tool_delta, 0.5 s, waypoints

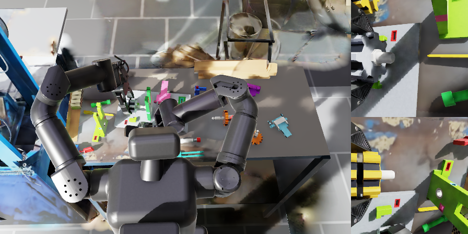R -175 1243 654, -47 80 38, 8 -38 92, 74. L -215 1213 792, 24 95 -18, 9 16 98, 74. Camera 1276, 0 85 52, 100 0 0

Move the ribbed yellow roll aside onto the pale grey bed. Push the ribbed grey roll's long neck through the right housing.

R499500500500500500486 L503502513500500500485
